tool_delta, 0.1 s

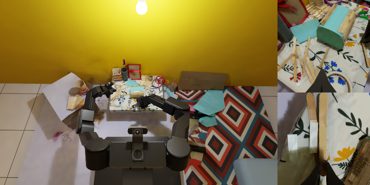R 6 1300 605, -37 90 24, -44 -40 81, 8. L -193 1174 672, 70 59 39, 49 0 -87, 0. Camera 1321, 0 87 49, 100 -1 0

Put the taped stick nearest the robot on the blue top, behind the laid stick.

R502504494498501500495
